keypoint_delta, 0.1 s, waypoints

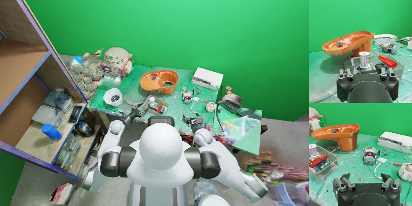R 245 1177 622, -7 57 82, 99 -4 11, 90. L -81 1215 715, 62 29 73, 76 -1 -65, 63. Camera 1310, -1 85 52, 100 1 0

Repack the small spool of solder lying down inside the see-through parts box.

L524505526496500503503500497
